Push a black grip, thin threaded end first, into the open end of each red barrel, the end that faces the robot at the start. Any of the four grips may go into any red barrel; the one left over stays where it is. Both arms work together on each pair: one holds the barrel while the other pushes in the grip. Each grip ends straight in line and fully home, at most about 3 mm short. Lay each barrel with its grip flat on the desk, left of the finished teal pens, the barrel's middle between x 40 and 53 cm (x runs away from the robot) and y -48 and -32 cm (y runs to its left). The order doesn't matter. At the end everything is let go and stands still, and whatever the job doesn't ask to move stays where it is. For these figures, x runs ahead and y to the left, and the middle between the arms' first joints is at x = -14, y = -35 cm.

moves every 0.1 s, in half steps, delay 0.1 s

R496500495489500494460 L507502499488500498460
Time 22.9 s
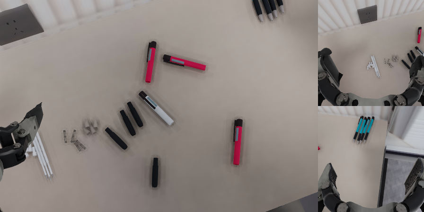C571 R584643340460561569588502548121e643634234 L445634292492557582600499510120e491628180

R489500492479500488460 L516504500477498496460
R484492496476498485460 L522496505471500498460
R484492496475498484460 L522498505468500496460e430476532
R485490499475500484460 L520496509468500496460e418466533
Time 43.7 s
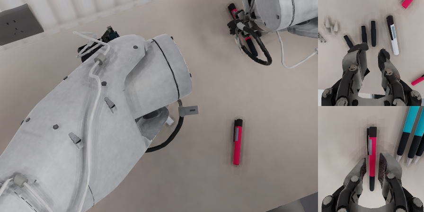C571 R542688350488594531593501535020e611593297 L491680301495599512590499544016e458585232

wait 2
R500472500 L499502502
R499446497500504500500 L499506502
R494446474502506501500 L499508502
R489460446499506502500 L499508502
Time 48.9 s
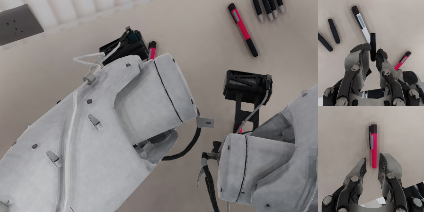C571 R535683289505594533599501484020e589576294 L505675302515595527590475537008e453582226

R504514505 L533492493513506480493
R505514503 L526492494513504480493
R504514505 L523494495514504478493
R503512504 L519496494514506478493
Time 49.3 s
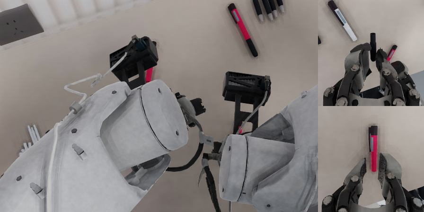C571 R535685290504594533599501485020e589577294 L512673301530588536587459529008e450585220

R504512502 L514498496513506480493
R503512499 L510496499513504480493
R503514499 L510498499513504480493
R502512501 L508498498514504483493
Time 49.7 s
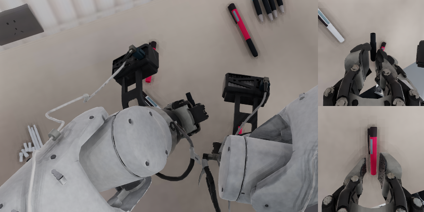C571 R535687290504594533599501485020e589579294 L516672301545578543580443519008e448586214

R502510501 L508500498514504483493
R502506501500498500480 L507498499511504483493
R502504501500498500480 L505500498508502486493
R504502502500500500489e494494499 L502500501504500493493
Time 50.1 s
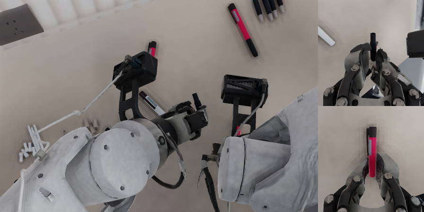C571 R535689290504594533599501486012e588579293 L518671301557566548572431509008e448588210

R504502500500500500489e494494499
R504502500501500498489
R504502500
R504502502
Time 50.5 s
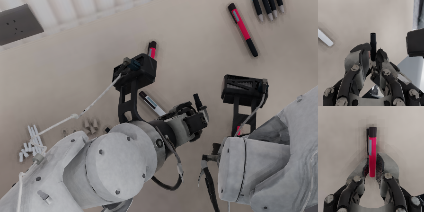C571 R535689290504594534599501485012e588578293 L518671300557566548572431509008e448589210

R504502502
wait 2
R504480502498498499490 L508506507504500497493
R504456502498496499490 L516512513507500495493
R499440522502490501490 L523518513509502496493
R497438539502486501490 L523520513509502496493
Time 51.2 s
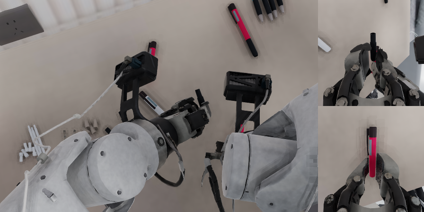C571 R536684290504594533599500488012e589575295 L520672303559563551570429506008e449590211

R500452559502486501490 L521516512507502495493
R498464570502486501490 L518514510507502495493
R502476558502490501490e507454504 L514510508506500497493
R502480563502490501490e500452500 L514508508506500497493
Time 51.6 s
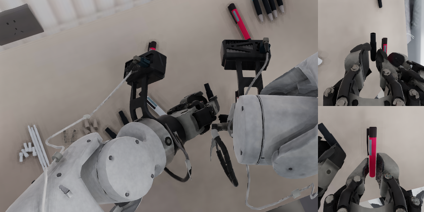C571 R536676300500595532600501499011e594567298 L524674306561557555568426501008e452594213

R501478573504484500490 L517506511507502495493
R502478572504488500490 L515506510507502495493
R495482568503490499490 L517504511509500496493
R487484570501486498490e483470489 L519502515510500494493
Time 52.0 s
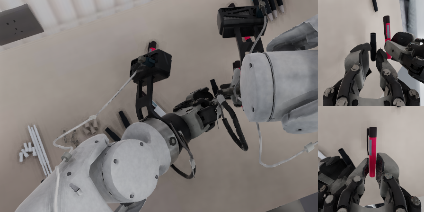C571 R536673313496594533600501509011e595560298 L526675309563552558565424496008e454596215

R487486557503490499490e476468485 L517500511507502495493
R482486554504488500490 L515500515506502497493
R476490553502482501490 L519498520510502494493
R476490553502480501490 L522496521513502493493e520526504
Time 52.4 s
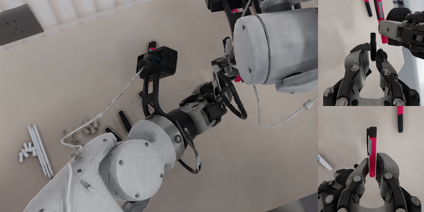C571 R532671325492595531598501521011e592556296 L530674313566544561561422489008e457600216

R478490545503482499490 L519498520513500493493e523526504
R481492535503482499490 L518498521511500492493
R481492531502480501490 L517498523511502492493
R484492525504480502490 L517498519511502492493
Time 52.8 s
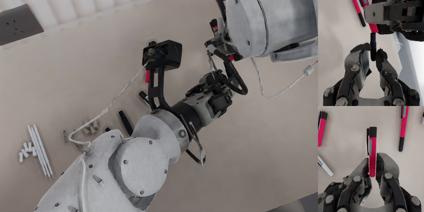C571 R529670331490595530595500533011e589556295 L532674317568536564559421483008e461603218

R481492522504480502490 L518496517513502493493
R485494515500480500490 L512498516510502494493
R492494518502482501490e507504504 L499502515509502496493
R494494515502484501490e511506506 L496502511509502496493
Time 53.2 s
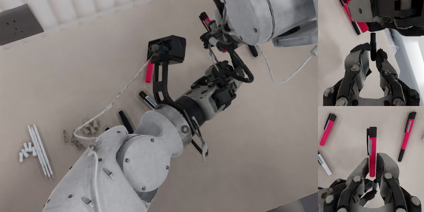C571 R526669335484594529588500547011e588556295 L535672321570527566554420475008e465606221

R492498510499488502490 L495502509506500497493
R491498509499490502490 L495502509505500496493
R493498512500490500490 L497500510505500496493
R494498511501492498490 L494502511
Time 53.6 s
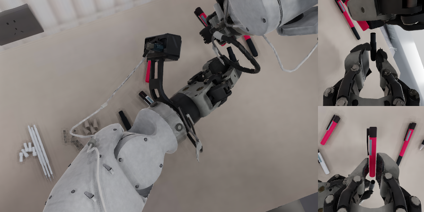C571 R525669337481594527584501555011e589557295 L534672323572522566551419471008e468607222

R493498508 L495502509503500499493
R495498504 L497500505
Re509506505
Re509506505
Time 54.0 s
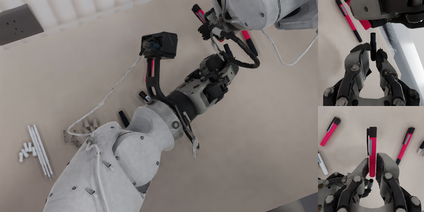C571 R525668339481594527582500557011e589558295 L533673324572520567551419470008e469608223

R496500498
hold
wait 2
L501502503
L500502504
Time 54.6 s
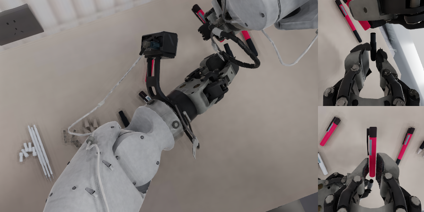C571 R525669339481594527582500557011e590558295 L533673324572520567551419470008e469608223

L500500504
L497500505
L496500507
L496500507
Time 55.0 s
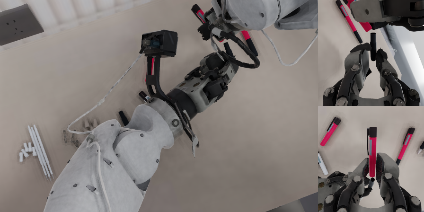C571 R524669339481594527582500557011e590558295 L533673325572520567551419470008e470608224

L495500509
L493502508
L493502508
L495502509
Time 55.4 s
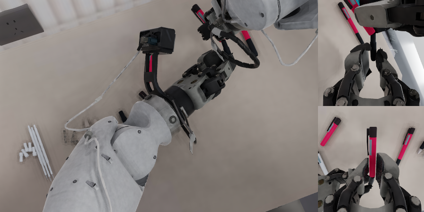C571 R524668339481594527582500557011e590558295 L532673327572520567551419470008e471608225

L499498506490496490493
L498494504479494480493
L499494502474494477493
L499492502474492477493
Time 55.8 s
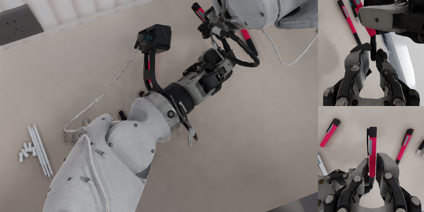C571 R525668339481594528583500556011e590558295 L532672327573519566541411481008e472609225

L496492503474492477493
R499500497 L495492504472492476493
L493492508472492476493
L492492510474492477493e506510489
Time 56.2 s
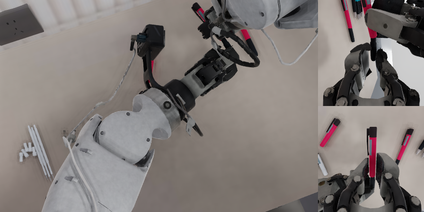C571 R525668339481594528582500557011e590558295 L532670328573519565524403502008e471609224

L492494507483494486493e507510492
L493498508490496492493
L496500503
hold
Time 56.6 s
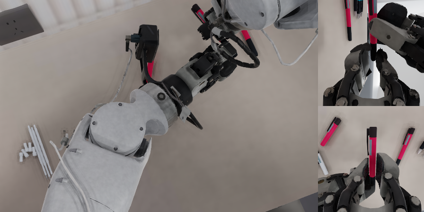C571 R524668339481594527582500557011e590558295 L532669329573520565517402510008e472610223

hold
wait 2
L499500502498500499515
L499500502500500500515
L497500501500500500511
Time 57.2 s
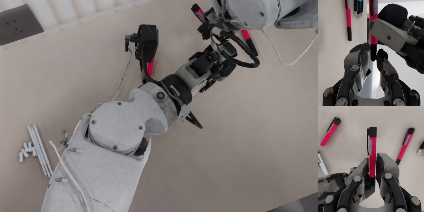C571 R524668339481594527582500557011e590558295 L531669329573520565517402511015e472610224

hold
hold
hold
hold
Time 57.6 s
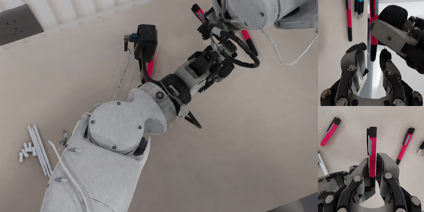C571 R524668339481594527582500557011e590558295 L531669329573520565517402511021e471610223

L489498492
L477494483
R507512508500502500490 L460496469494498506500
R515522515500506500490 L451498457489498512500
R518528517500510500490 L447504451486498517500
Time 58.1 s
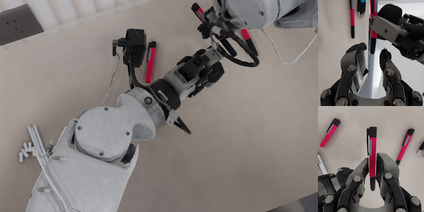C571 R525669340481594528583500556011e590559296 L525668325572523566519403514021e466608219

R518526517500510500490 L448510449486500517500
R516524516500510500490 L455508453489500517500
R518524517500510500490 L452510455488498518500e468478455
R516524516500510500490e512528507 L451512452486498517500e469480456
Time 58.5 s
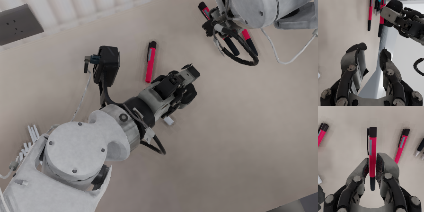C571 R528674343483594529586501551011e590564296 L514670316567539564531408523021e456601210

R516524516500512500490e512530507 L446512452485498515500
R514526512499512502490 L447514451483498518500
R516528513499512502490 L446514452484498521500
R513522509500510500490 L464510466490500515500
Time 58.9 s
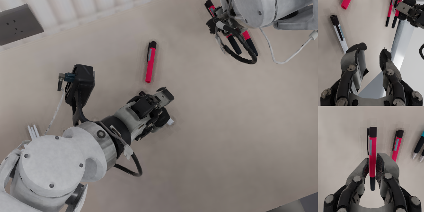C571 R531679346485594530590501544011e592569297 L502672306559554560542416534021e450596203

R510520508500510500490 L467510468486498517500
R508522507499510502490 L464512462480498523500
R505524503498508499490 L462508465479498525500
R504522500498506499490 L468508471479498525500
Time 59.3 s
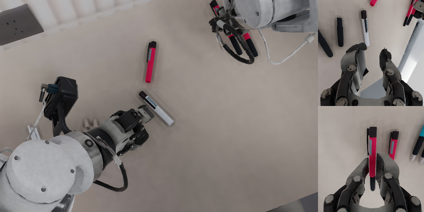C571 R532683348486594531593501538011e592573296 L494675299549569553553428545021e447591199

R503518499 L476506478482498524500e496492498
R503516499 L481506480482498524500e499496502
R500514500 L486504483480496523500
R501514498 L489504487480498523500
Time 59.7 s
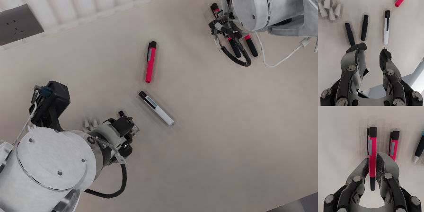C571 R532686348487594531593501536011e591577295 L487677294531586541564449558021e446588200

R504514497 L491504491480498523500
R503514499 L494504490479498525500
R502510496 L498504492479498525500
R504506493 L498504495480498523500
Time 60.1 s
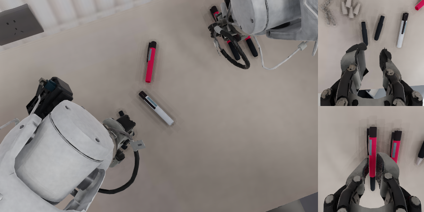C571 R533688348487594531593501536011e591578295 L484678292515594529569469565021e447587206

R503504495500500500514 L497506496480498523500
R503500499500502500509 L496508495481498526500
R502498501500502500506 L494510499482500524500
L481508501486502526500
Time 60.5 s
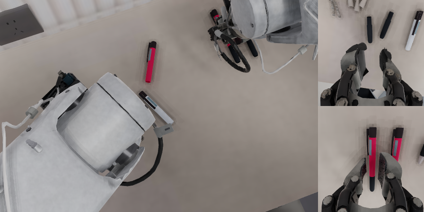C571 R533688347487594531593501536020e591578295 L485680290498599513571492570021e450581220

L482502504493502517500
L490500501499502506500
L495502497
L497502496
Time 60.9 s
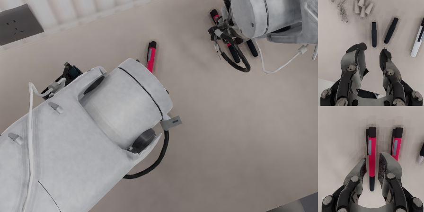C571 R533688347487594531593501536020e591578295 L483680291491599511571498570021e452574229

L500502496
L500502496
L500502496
hold
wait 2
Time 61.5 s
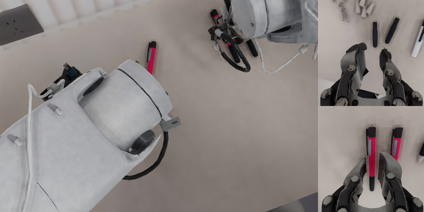C571 R533688347487594531593501536020e591577295 L483680290491599511571499570021e452574229

hold
R498476499 L499504502498500499494
R497450496501502503500 L498508504498500499494
R476444485 L499508506
R459452471500502504500 L499508506e509480521
R460470469 L500506504e510472524
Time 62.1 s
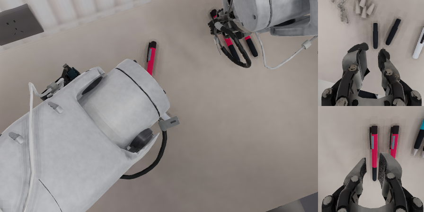C571 R531680345487594532594502534020e592571297 L483682290493599510571498570016e452574230

R457486465502500505500 L492502507
R448498458502504505500e489518492 L494504506
R459504462e492518493 L497504505
R465506467499502506500 L500506504e514478521
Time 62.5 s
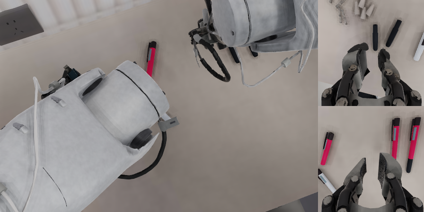C571 R522677338484593533595505532020e590571296 L483683291492599510571499570016e454571233

R464502474501504507500 L500508504e515476527
R461504463500504509500 L492506507
R465504467500504509500 L493506508
R472504471498504508500 L497508505
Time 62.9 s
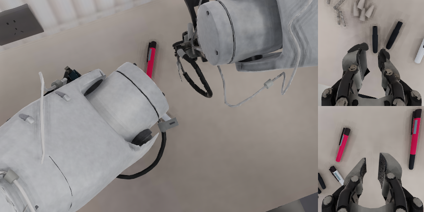C571 R514677332480592534595511529020e589574294 L482685291492599510571499570016e456568236

R475504475500504509500 L499510502e514486519
R479504480501504507500 L499510502e517484523
R486504481499506506500 L494506506
R487504486500506509500 L496506507
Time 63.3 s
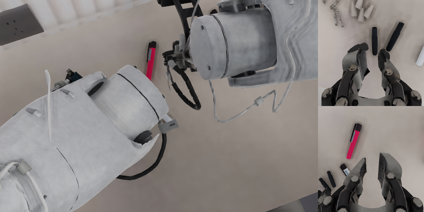C571 R510677329476590536596516525020e589576294 L482687291492599510571499570016e458567239

R490504485500504509500 L500508504
R491504488499504506500 L499510502e515494515
R491504488499504506500 L500510500e515492518
R490504490501504507500 L495506504
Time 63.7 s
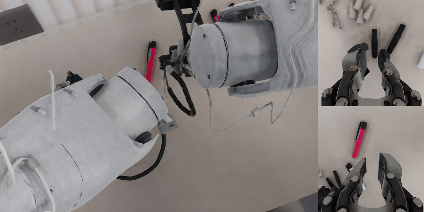C571 R508677327473589537595520522020e589577294 L483689291493599509571499570016e459567240

R491504488499504506500 L497506505
R491504488499504506500 L500504504501500503484
R491502491500502504500 L501502503499500502484
R496504491e495494497 L502500501500500500491e509490509
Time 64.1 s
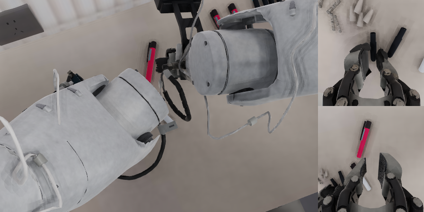C571 R506677326470587538595524519020e590578294 L482690291491599510571500570010e461567242

R498502495e494492499 L501498503500500500491e507490508
L499498502500502500491
hold
hold
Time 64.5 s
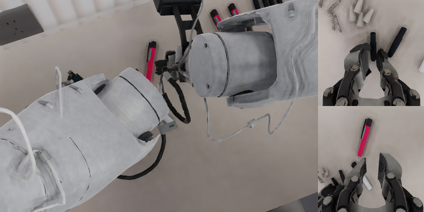C571 R506677325470587538595525519020e589578294 L482690291491599509571500570010e461566242

hold
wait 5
R488508505 L503474499503502499491
R475514512 L504448500505504496491
R472518514500498500500 L515440497510510490491
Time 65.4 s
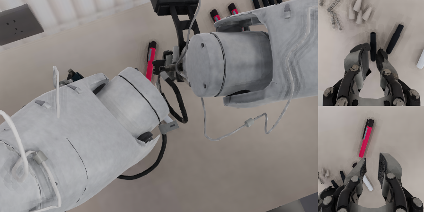C571 R504678326469587538595525519020e588579293 L483687291493599511572498569010e460564241

R474520513 L529444493518514485491
R482520513 L535460485519516483491
R484520509500498500500 L535472485520516481491
R489518508 L533482486520516481491
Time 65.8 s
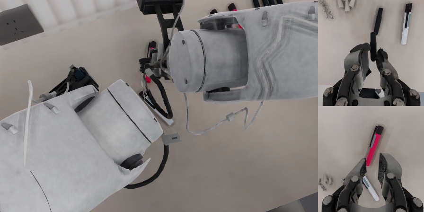C571 R499682328468587537594525521020e581583287 L490676290508597525578478558010e453557232

R492516507 L528488486520516481491
R495516504500498500500 L523490487518516480491
R496514503 L518492487517516482491
R501514503 L514494492519516483491
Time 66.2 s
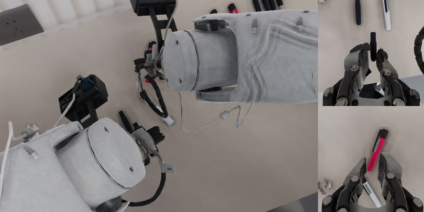C571 R497685329468587536594526522020e579587284 L496674289525590537580460544010e448557225

R499512502e501522489 L514496492518516480491
R500514500e503524490 L508500489518516480491e483522464
R502516496 L505502491519516483491e484526466
R504514500 L506500494519514483491
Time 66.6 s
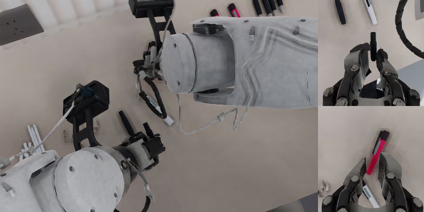C571 R497687329468587537594525523020e579590282 L499673288541580544579445528010e445559220

R501510498 L509498496520514481491
R501508498501500498480 L506498497516512484491
R504508497501500498480 L503502495511510488491
R504506497500500500491 L502502496506506494491
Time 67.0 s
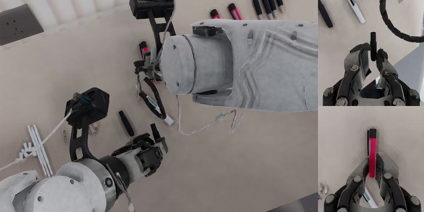C571 R497688330468587537594525522010e578591280 L502671287556568548573432512010e444563216

R504506497498500499491
R504506497498500499491
R504506497
R505506496
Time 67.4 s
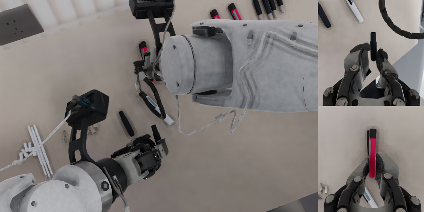C571 R496688330468587537594526522010e578592280 L502672287557566548572431510010e444564216

R504506497
R504506497
R504506497
R505506496
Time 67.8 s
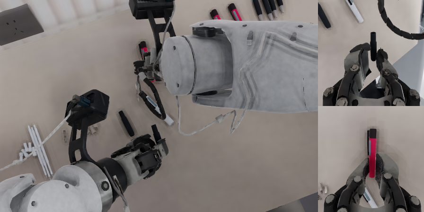C571 R496688330467587537594526522010e578591280 L502672287557566548572431510010e444564216

R505506496
R506482497 L518500517504500497491
R506460497499498497491 L536502531509500496491
R513442509502494496491 L548502538510502494491
